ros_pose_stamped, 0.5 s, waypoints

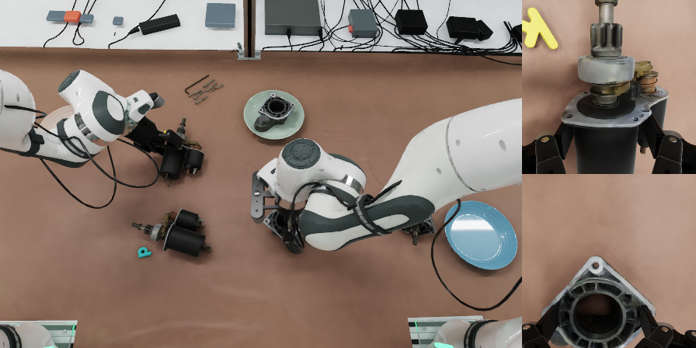R 323 -100 48, 0 0 -100, 100 -2 0, 88. L 539 222 42, -1 -51 -86, -17 -85 50, 69. Camera -2 -4 951, 46 -3 -89, -1 -100 3
right_pose: {position: {x: 0.3231, y: -0.1001, z: 0.0478}, orientation: {x: -0.715, y: -0.700, z: -0.001, w: 0.002}}
right_gripper: {position: 0.0877}
left_pose: {position: {x: 0.5386, y: 0.2218, z: 0.0418}, orientation: {x: 0.961, y: -0.084, z: 0.018, w: 0.262}}
left_gripper: {position: 0.0691}

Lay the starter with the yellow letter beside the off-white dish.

right_pose: {position: {x: 0.3207, y: -0.1018, z: 0.0467}, orientation: {x: -0.714, y: -0.700, z: 0.001, w: 0.002}}
right_gripper: {position: 0.0882}
left_pose: {position: {x: 0.5494, y: 0.2156, z: 0.0279}, orientation: {x: 0.962, y: -0.087, z: 0.018, w: 0.259}}
left_gripper: {position: 0.0693}
